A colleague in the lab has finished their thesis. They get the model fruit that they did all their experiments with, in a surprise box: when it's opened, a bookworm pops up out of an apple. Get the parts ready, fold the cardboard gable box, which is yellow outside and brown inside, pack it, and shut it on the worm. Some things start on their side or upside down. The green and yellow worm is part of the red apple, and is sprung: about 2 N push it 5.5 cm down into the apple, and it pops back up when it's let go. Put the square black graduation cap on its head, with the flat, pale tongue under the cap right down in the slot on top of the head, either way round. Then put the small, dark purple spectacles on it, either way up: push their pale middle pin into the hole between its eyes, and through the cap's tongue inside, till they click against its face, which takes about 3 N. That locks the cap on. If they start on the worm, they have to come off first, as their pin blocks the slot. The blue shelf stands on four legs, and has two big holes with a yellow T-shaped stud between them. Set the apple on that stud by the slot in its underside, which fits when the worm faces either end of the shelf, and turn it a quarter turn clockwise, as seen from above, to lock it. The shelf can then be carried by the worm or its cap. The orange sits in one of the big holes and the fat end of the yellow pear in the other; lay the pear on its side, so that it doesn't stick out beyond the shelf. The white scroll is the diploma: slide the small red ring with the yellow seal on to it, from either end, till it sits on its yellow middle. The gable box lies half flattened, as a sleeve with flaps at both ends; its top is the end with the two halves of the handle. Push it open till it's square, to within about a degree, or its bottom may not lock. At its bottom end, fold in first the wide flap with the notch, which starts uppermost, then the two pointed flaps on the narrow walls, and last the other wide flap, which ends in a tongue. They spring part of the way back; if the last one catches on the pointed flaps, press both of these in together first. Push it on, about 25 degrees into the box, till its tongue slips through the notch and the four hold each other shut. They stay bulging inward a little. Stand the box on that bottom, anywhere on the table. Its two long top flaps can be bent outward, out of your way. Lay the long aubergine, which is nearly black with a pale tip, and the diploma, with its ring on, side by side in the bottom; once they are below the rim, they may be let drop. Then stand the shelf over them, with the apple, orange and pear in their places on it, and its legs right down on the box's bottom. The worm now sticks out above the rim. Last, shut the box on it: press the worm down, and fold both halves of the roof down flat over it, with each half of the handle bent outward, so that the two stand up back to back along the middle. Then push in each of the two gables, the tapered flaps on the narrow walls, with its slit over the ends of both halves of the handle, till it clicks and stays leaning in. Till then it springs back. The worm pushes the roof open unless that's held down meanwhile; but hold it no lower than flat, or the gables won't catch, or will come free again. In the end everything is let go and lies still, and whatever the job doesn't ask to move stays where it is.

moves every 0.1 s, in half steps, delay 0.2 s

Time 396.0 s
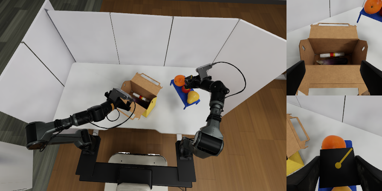C563 R567684373470568567591500540054 L475692348548558566581500441089

R400434501506470500490
R400444505506466500490
R398456509504466502490
R396462509504466502490
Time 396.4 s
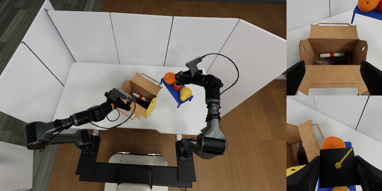C563 R550675372460568562584500554054 L475692348548558566581500441089

R394464507506466502490
R394462507506466502490
R390458503506472502490
R388456501506480502490
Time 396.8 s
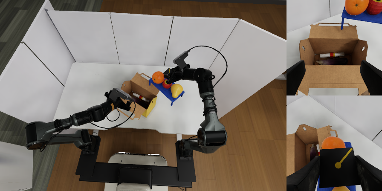C563 R532671374448568552571501571054 L475692348548558566581500441089

R384452496506486502490
R383450492506492502490
R385462487504494504490
R389474485504494504490
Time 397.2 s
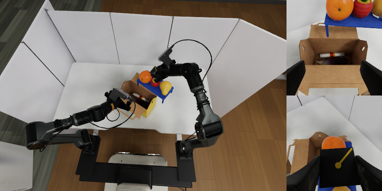C563 R512667373442568545562500579054 L475692348548558566581500441089

R403502487504494504490
R414524492508494506490
R446514501508496508490
R474498507510500508490
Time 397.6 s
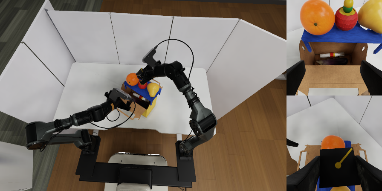C563 R495669369441570541557501582054 L475692348548558566581500441089

R492482510510502506490
R496472510510502508490
R498472508510502506490
R498472508510502506490
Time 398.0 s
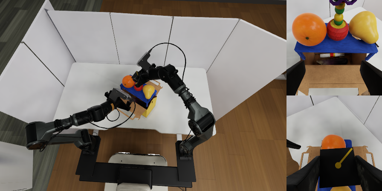C563 R492673369440570540557501582054 L475692348548558566581500441089

R498474506508502506490
R500478504506502506490
R500482500
R502488498
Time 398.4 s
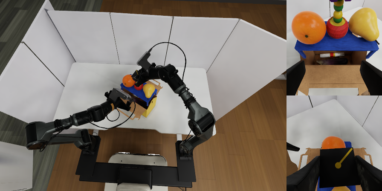C563 R492671370440568542557500582054 L475692348548558566581500441089

R502492498
R500496498
hold
hold
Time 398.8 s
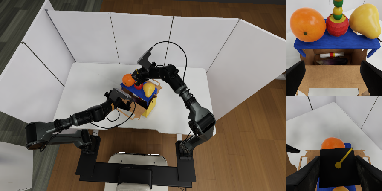C563 R492670370439566543557499582054 L475692348548558566581500441089

hold
hold
hold
hold
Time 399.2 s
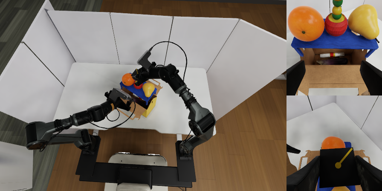C563 R492670370439566543557500582054 L475692348548558566581500441089

hold
hold
hold
hold
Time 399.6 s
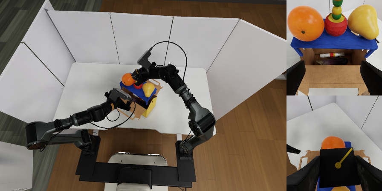C563 R492670370439566543557500582054 L475692348548558566581500441089

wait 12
R498512500
R496524500500498500490
R494532502
R492534504500496500490
R492528504
R494524502
R496516504
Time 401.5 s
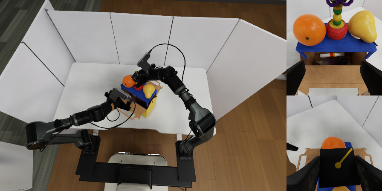C563 R491675370439567542556499583054 L475692348548558566581500441089

R496508504
hold
hold
hold
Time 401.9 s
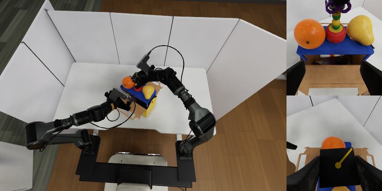C563 R491677370439567542556499583054 L475692348548558566581500441089

hold
hold
hold
hold
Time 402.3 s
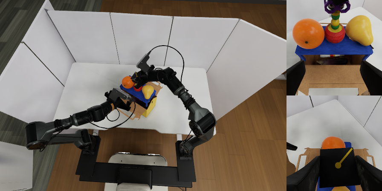C563 R490677370438567542556500583054 L475692348548558566581500441089

hold
hold
R500508502
R496514504
R496524504
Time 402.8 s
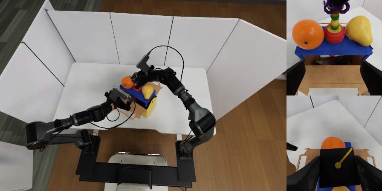C563 R490677370438567542556500583054 L475692348548558566581500441089

R496530504
R496536504
R496538502
R498540502
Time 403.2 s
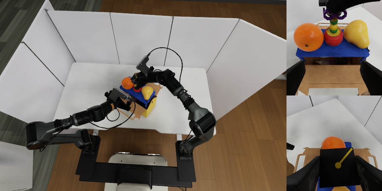C563 R490682371438567541556500583054 L475692348548558566581500441089

R498540502
R500540502
R500540502
R500546502
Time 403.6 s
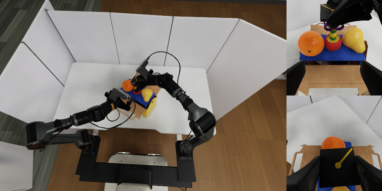C563 R490690371438567541555500583054 L475692348548558566581500441089

R500550502
R500558502
R498564502
R498570502
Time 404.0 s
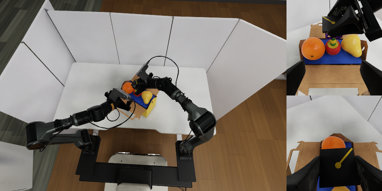C563 R490697370438567541555500583054 L475692348548558566581500441089

R498574504
R498574504
R498570502
R498558502
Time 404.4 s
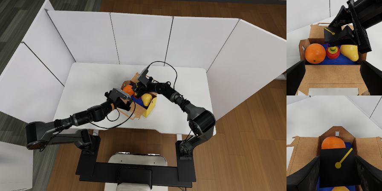C563 R490707370437566542555500583054 L475692348548558566581500441089

R496548500
R496542500
R498542500
R498534498
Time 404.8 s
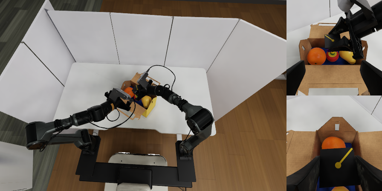C563 R490714371437565543556499583054 L475692348548558566581500441089

R498524496
R498516496
R498516494
R498516494
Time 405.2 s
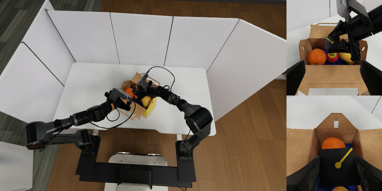C563 R490716371437565543556499583054 L475692348548558566581500441089

R498516494
R498514494
R498514494
R498512494
R498510494
R498508496
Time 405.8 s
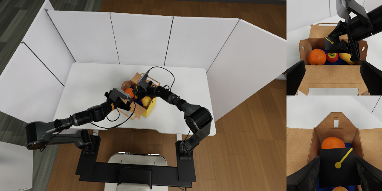C563 R490717371437565543556499583054 L475692348548558566581500441089

R498508496
R500504496
R500502496
R500502496
hold
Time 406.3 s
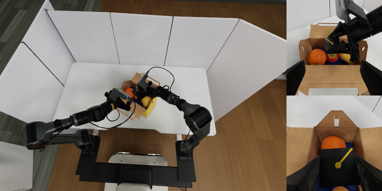C563 R490718371437566542556500583054 L475692348548558566581500441089

hold
hold
R500500500500500498521 L490500508498504498500
R500500500500500498521 L481500517498508496500
R510480494500502500514 L473500523496510492500
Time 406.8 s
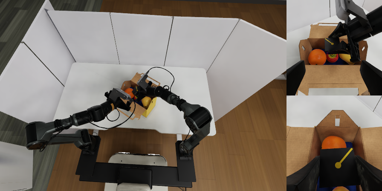C563 R490718371437566542555500583060 L475692349548558566581500441089

R520456489 L473498523496512490500
R539428482508504500500 L475496523496512490491
R555410477514504497500 L477494523498512490491
R579430486534514490500 L479494523498510490478
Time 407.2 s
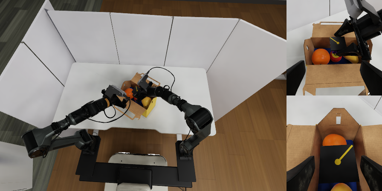C563 R492715369438567541556500583074 L469693353553559561578496437085

R596460495549522484500 L477494523497510488482
R606482505559524485468 L471494527495510488469
R605480511564520491468 L465498530493512488477
R599482511560514499460 L460518536489518486460
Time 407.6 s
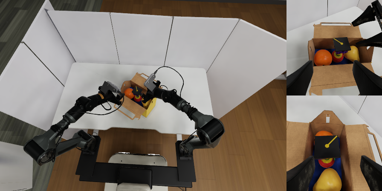C563 R507708366449562559562479576061 L464692357558557558574491433051

R599484511556510505469 L456530544489524482466
R588506508541502510469 L458572546487532477473
R572524501527494515482 L464604540485538471490
R548550494503484522500 L473638527480542467500
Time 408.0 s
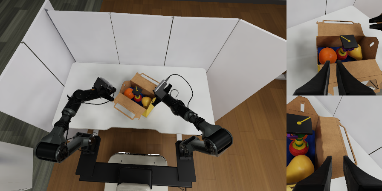C563 R525710369456545578567458561003 L456698364567557547566482427000

R532568494487478529500 L481656519478544465500
R518582491468472540500 L496650510482538467500
R509588488456466546500 L508642508484534469500
R488574497458468544500 L536592504493520476500
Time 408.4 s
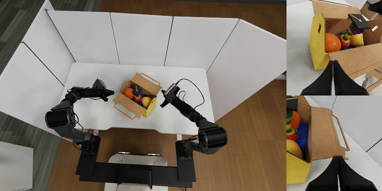C563 R534722369446542573567468567000 L451725368584550521544461419000

R470556509468470538500 L558548501499510484500
R449530524485480525500 L556494495504502490500
R438512535495490516500 L543468486
R451476526500496510500 L525450481
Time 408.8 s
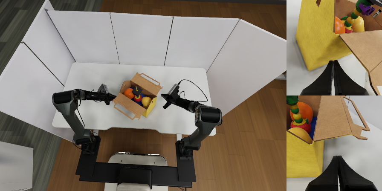C563 R533735371429544555560497580000 L458737367589543511532455417000

R469448519502498506500 L519438481
R482434503 L522432489496496496500
R484426491 L528430493
R473432473 L535442510
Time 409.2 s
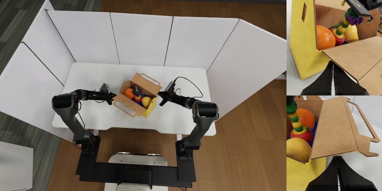C563 R527731375428543554560500580000 L461728366589543514534457416000

R462434468 L539450530
R452444460 L540460548
R450456456 L539472556
R460478460 L530482551
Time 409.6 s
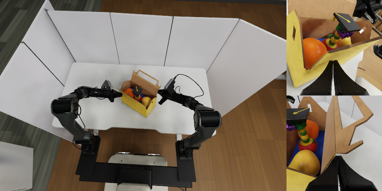C563 R522721370428543554559498581000 L467720369589543512532456416000

R470490467 L524486543
R483496479500500506500 L515490529
R487494487 L509494520
R492492490 L505498514
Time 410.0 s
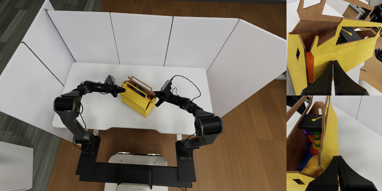C563 R518720367427543554559499581000 L471719374590543511532456416000

R492490490 L505498512
R492492490 L504498510
R492492490 L504498510
R494492490 L502500508
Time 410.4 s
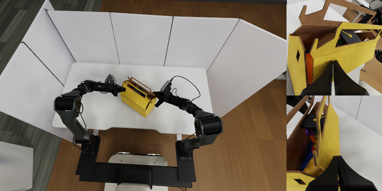C563 R518720367428543554559499580000 L471718374590543512532456416000

R494492492 L502500506
R494494494
R496496496
R498496498
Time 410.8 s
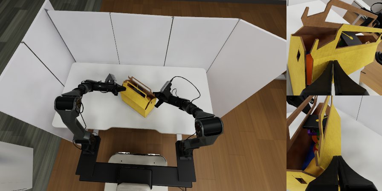C563 R518719366427542554559499581000 L471718375590542513533455417000

hold
hold
hold
hold
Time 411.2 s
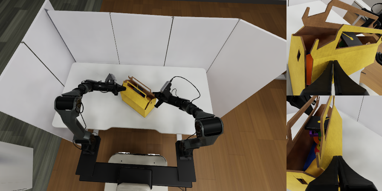C563 R517719366426541554559499581000 L471718375590542513533455417000

R522492501 L479496489
R542482500 L459490480
R542454500515514487500 L449490480499498522500
R530428503531526477500 L447488484498496542500
R514408509539536470500 L460490496499486560500
R511404514535542472500 L468496510503478570500
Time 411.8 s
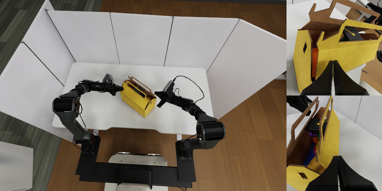C563 R521712364429539559561490579000 L465718374585550514539457418000

R497408518519538475500 L475498517509468566500
R483410523505534478500 L475498521515462559500
R465434528487528479534 L475496525522458547500
R471466519481520485534 L481492521519472527500
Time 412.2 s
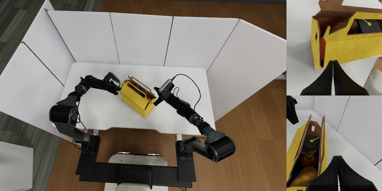C563 R518696365446537575569469565000 L462719375559577524561477425000

R453494516465514482524 L479492521523470521500
R431522517447510474532 L481496517527470517500
R415532518434508469528 L481496519533464514500
R411544514423498472540 L481494523534466502500
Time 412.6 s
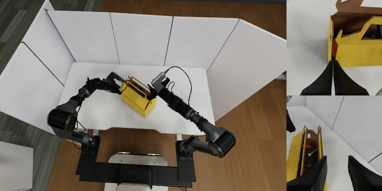C563 R509689369456550574573471562046 L460719379541581542576496435000

R410550508417492474527 L483490525536470492500
R424546500427484481526 L485488523533476482500
R444538497441482489514 L487486523531480475500
R474526495464488492507 L489486521524484467500
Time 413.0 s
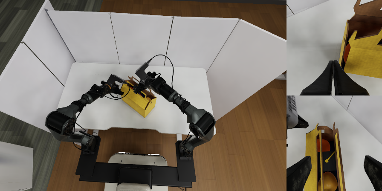C563 R492694372463580546568490572093 L457720382531573562587505450000

R492516496480494495500 L487486521518486461500
R504510496490498496500 L485484523512488461500
R508508500496500496500 L489490515502496466500
R506508500 L494498508496500462500
